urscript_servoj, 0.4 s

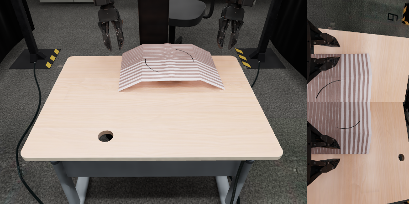R joints 47 -35 16 -131 -54 37 -38, 132 -171 104, 34 14 -93, 2 -99 -14, 33. L joints 61 44 6 -127 59 32 20, 122 298 104, 35 -13 -93, 3 -99 14, 33. Camera 1074 -10 607, -76 0 -65, 1 100 0
servoj([0.8118, -0.6065, 0.2864, -2.2908, -0.9422, 0.6451, -0.6552]) # right
rq_move(177) # right
servoj([1.0705, 0.7758, 0.1003, -2.2188, 1.0243, 0.5597, 0.3575]) # left
rq_move(177) # left

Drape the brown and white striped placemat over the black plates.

servoj([0.9201, -0.6620, 0.2111, -2.4078, -0.9907, 0.6514, -0.6881]) # right
rq_move(174) # right
servoj([1.2357, 0.7969, 0.2421, -2.3210, 1.0617, 0.5521, 0.3515]) # left
rq_move(174) # left
